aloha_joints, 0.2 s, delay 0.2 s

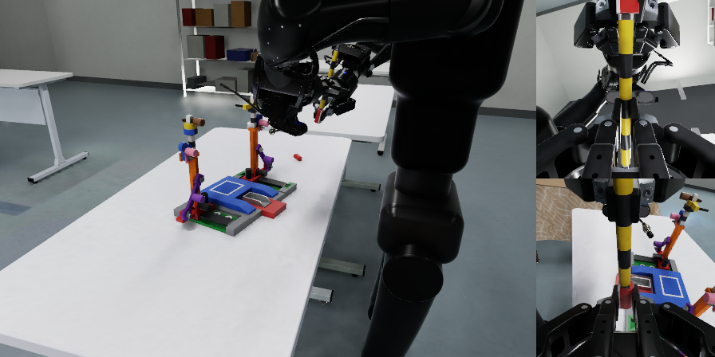R joints 45 -62 10 112 -130 -12 22, 276 -83 214, 23 87 -44, 97 -15 20, 16. L joints -76 26 17 -91 -69 -43 26, 257 -67 307, -15 -99 -1, 97 -15 21, 11. Camera 28 912 470, 34 -85 -40, -93 -37 0
[-1.324, 0.460, 0.301, -1.592, -1.207, -0.744, 0.460, 0.12, 0.782, -1.080, 0.180, 1.953, -2.274, -0.215, 0.384, 0.19]

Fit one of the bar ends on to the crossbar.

[-1.324, 0.460, 0.301, -1.592, -1.206, -0.743, 0.460, 0.00, 0.782, -1.087, 0.182, 1.962, -2.271, -0.213, 0.384, 0.00]
